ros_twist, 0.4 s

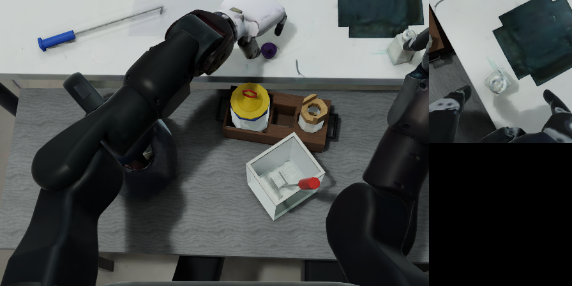R 593 -245 98, 19 30 -93, 88 -47 3, 79, tips -1 85 171, -5 179 178, -10 98 117, -31 99 119, -48 100 120. L 598 -7 35, 0 -1 -100, 75 -66 1, 42, tips -8 108 159, -6 172 167, 8 110 110, 33 113 109, 41 115 111. Camera 148 -3 849, 31 9 -95, 5 -100 -8

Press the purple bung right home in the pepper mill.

right_twist: {linear: {x: 0.000, y: 0.000, z: 0.000}, angular: {x: 0.00, y: 0.00, z: 0.00}}
right_gripper: {position: 0.084}
right_thumb: {thumb_x: 0.000, thumb_y: 0.000, thumb_z: 0.000}
right_index: {index_x: 0.000, index_y: 0.000, index_z: 0.000}
right_middle: {middle_x: 0.000, middle_y: 0.000, middle_z: 0.000}
right_ring: {ring_x: 0.000, ring_y: 0.000, ring_z: 0.000}
right_little: {little_x: 0.000, little_y: 0.000, little_z: 0.000}
left_twist: {linear: {x: 0.002, y: 0.000, z: 0.002}, angular: {x: 0.00, y: 0.00, z: 0.00}}
left_gripper: {position: 0.048}
left_thumb: {thumb_x: 0.000, thumb_y: 0.000, thumb_z: 0.000}
left_index: {index_x: 0.000, index_y: 0.000, index_z: 0.000}
left_middle: {middle_x: 0.000, middle_y: 0.000, middle_z: 0.000}
left_ring: {ring_x: 0.000, ring_y: 0.000, ring_z: 0.000}
left_little: {little_x: 0.000, little_y: 0.000, little_z: 0.000}
